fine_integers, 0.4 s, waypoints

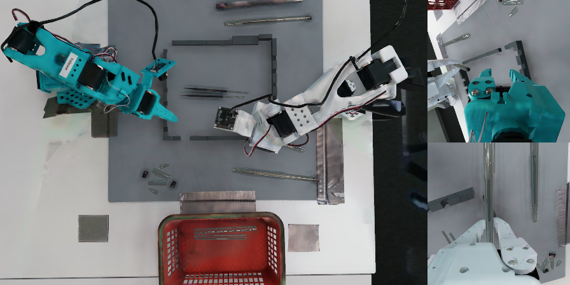R -101 -78 46, -9 16 -98, -96 23 13, 8. L -67 79 67, -27 -57 -78, 23 74 -63, 25. Camera -117 -19 865, 1 2 -100, 5 -100 -2
-10104,-7789,4634,-19136,24457,2806,840,-6687,7890,6737,-4592,-27600,9571,2540

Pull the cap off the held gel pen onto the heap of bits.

-6760,-5372,5836,-13906,26918,6112,0,-6698,7880,6730,-4595,-27605,9558,2469
